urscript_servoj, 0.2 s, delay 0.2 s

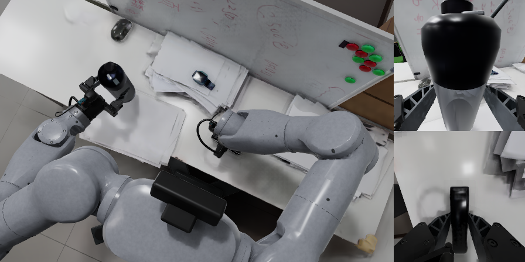R joints -2 -81 -52 -100 96 38 -13, 265 -30 30, 0 0 -100, 99 -13 0, 27. L joints 155 -55 -114 -109 -39 -22 -19, 269 358 170, 94 -22 -27, -23 -97 -1, 74. Camera 89 -1 1148, 15 7 -99, 43 -90 0
servoj([-0.0309, -1.4217, -0.9009, -1.7374, 1.6797, 0.6563, -0.2201]) # right
rq_move(173) # right
servoj([2.7128, -0.9608, -1.9864, -1.8977, -0.6805, -0.3756, -0.3372]) # left
rq_move(26) # left

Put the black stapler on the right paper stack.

servoj([0.0879, -1.3607, -0.9107, -1.8288, 1.6811, 0.6653, -0.1754]) # right
rq_move(197) # right
servoj([2.7353, -0.9743, -1.9191, -1.9717, -0.6013, -0.3799, -0.3247]) # left
rq_move(67) # left
